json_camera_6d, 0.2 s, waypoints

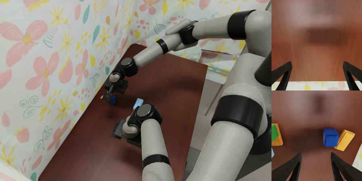R -94 16 1025, -1 58 82, -93 -30 21, 51. L -18 200 795, 1 60 80, 91 32 -25, 89. Camera 930, 0 -59 -81
{"right": {"position": [-0.094, 0.016, 1.025], "rotation": [-0.365, 0.758, -0.541, -0.931, -0.300, 0.207], "gripper": 0.051}, "left": {"position": [-0.018, 0.200, 0.795], "rotation": [0.404, -0.731, 0.550, 0.915, 0.319, -0.248], "gripper": 0.089}}

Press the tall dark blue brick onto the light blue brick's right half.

{"right": {"position": [-0.111, 0.019, 1.031], "rotation": [-0.361, 0.753, -0.550, -0.933, -0.292, 0.212], "gripper": 0.053}, "left": {"position": [-0.018, 0.200, 0.795], "rotation": [0.404, -0.731, 0.550, 0.915, 0.319, -0.248], "gripper": 0.089}}
